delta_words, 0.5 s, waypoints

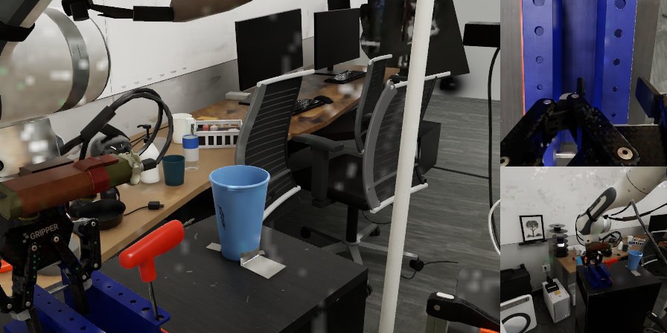R -209 358 497, 20 97 -16, -64 1 -76, 54. Camera 674, 0 34 94, 100 0 0

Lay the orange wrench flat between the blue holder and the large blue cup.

R right 14 up 115 near 4 tipaway 7 cw 2 tipleft 9 open 1
